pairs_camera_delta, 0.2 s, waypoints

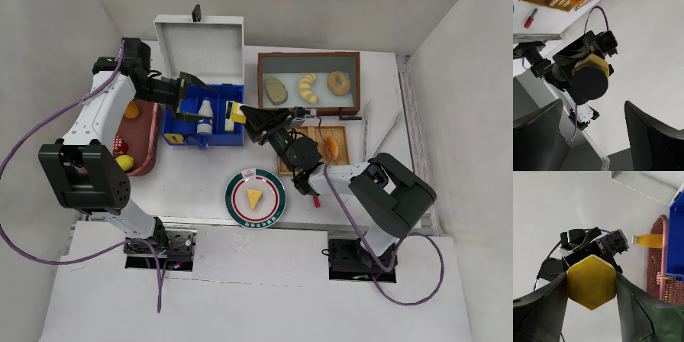R -26 -154 686, -56 -82 9, -17 22 96, 48. L -123 -176 669, 84 5 54, 24 -93 -28, 64. Camera 839, 2 -31 -95

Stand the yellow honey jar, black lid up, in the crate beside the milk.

R: position x=+1 y=-1 z=-6 rotation rx=+0.7 ry=-0.5 rz=+0.2 grip=-43 | L: grip=+1
